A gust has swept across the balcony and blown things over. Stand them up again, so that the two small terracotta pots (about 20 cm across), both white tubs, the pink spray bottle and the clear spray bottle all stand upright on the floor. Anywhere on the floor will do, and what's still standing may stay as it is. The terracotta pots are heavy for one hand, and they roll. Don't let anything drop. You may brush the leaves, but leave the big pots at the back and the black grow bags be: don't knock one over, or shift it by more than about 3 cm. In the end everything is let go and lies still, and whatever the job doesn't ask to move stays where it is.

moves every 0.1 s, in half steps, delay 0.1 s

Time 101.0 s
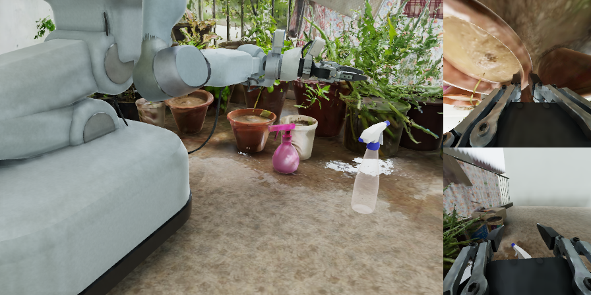C523 R590549490596508474474500404071e470536432 L460608676546588511490493599015e381531589

L500512511
L504512506496500499492
L505512504494500498490
L502512505494500500492
L501514504
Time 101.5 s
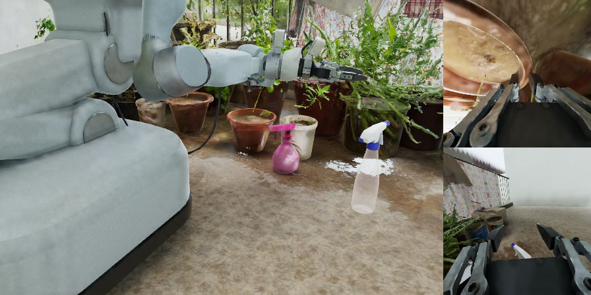C523 R590549490596508474474500404071e470536432 L459610680547588510490494599019e384527593

L501508503
L500504500
hold
hold
L500502500500500500523
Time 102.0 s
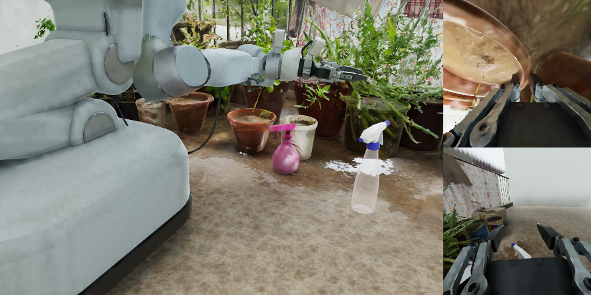C523 R590549490596508474474500404071e470536432 L460612681547588508490496599017e387525595

L500502500500500500523
L501502498500500500517
L503500499500500500505
hold
hold
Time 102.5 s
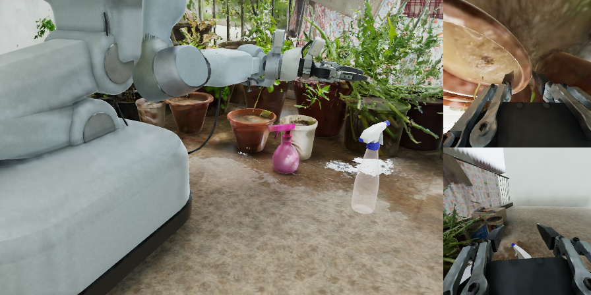C523 R590549490596508474474500404071e470536432 L460612681546588508490496599039e387524595

hold
L479460495500502500500
L459422490
L455400484509506503500
L468400465511512504500
L476404447511514504500
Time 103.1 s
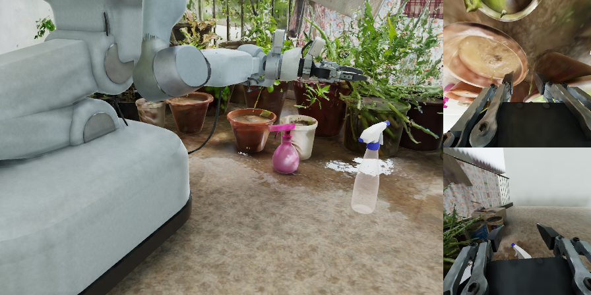C523 R590549490596508474474500404071e470536432 L452598677545589508492495600039e375528592

L473406446513514505500
L474408442513514505500
L476410441511514504500
L477410439511514504500
L475410438511512504500
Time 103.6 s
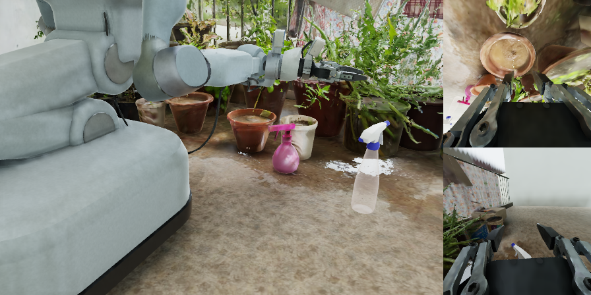C523 R590549490596508474474500404071e470536432 L445578665542590511502487599039e359531588

L476410436511512504500e423464507
L477412434511514506500e421450514
L474414436513514507500
L478408435513514505500
L487442459508510503500e456464505
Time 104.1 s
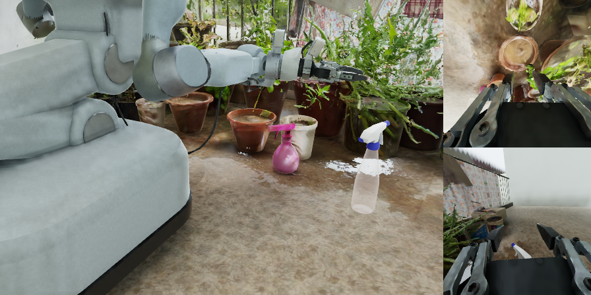C523 R590549490596508474474500404071e470536432 L438554648539591515514478597039e340521589

L496478486
L502500494
hold
hold
hold
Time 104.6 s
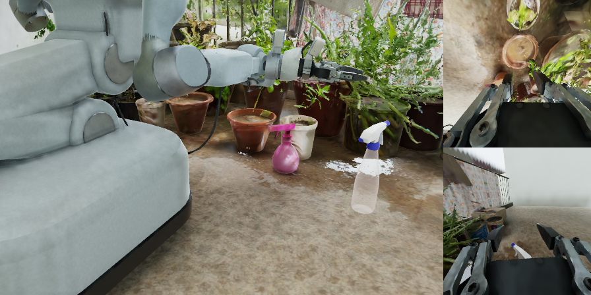C523 R590549490596508474474500404071e470536432 L437550645540590516518476595039e335517590

hold
hold
hold
hold
hold
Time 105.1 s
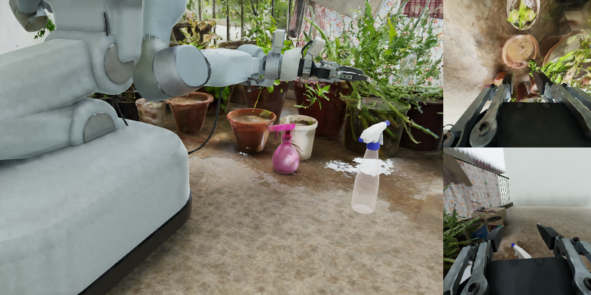C523 R590549490596508474474500404071e470536432 L437549645540590516518476595039e335517590

hold
hold
hold
hold
